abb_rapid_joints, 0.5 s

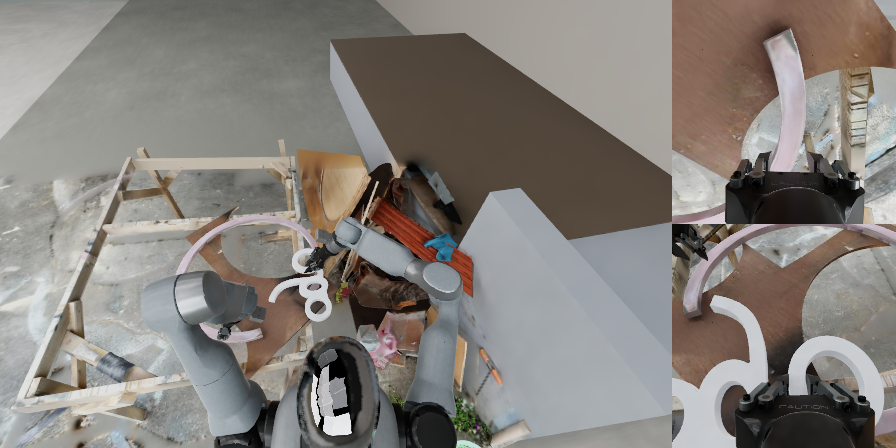R joints -140 -74 106 66 60 -30 -54, 558 129 94, -2 56 -83, 100 5 1, 23. L joints 84 77 -21 -126 -62 25 27, 308 418 53, 0 45 -89, -100 -1 0, 46. Camera -75 14 1126, 65 0 -76, 2 -100 2
T_ROB_R: MoveAbsJ [-139.6,-73.6,106.2,66.5,59.7,-30.0,-54.3], vmax, fine, tool0;
T_ROB_R: g_MoveTo 22.7;
T_ROB_L: MoveAbsJ [84.3,77.0,-20.6,-126.5,-62.3,24.7,27.1], vmax, fine, tool0;
T_ROB_L: g_MoveTo 46.4;

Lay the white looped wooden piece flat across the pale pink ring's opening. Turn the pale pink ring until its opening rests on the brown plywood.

T_ROB_R: MoveAbsJ [-136.2,-67.3,104.3,95.6,104.6,-41.3,6.4], vmax, fine, tool0;
T_ROB_R: g_MoveTo 0.0;
T_ROB_L: MoveAbsJ [73.1,71.1,-5.4,-124.0,-46.0,14.2,33.5], vmax, fine, tool0;
T_ROB_L: g_MoveTo 59.9;
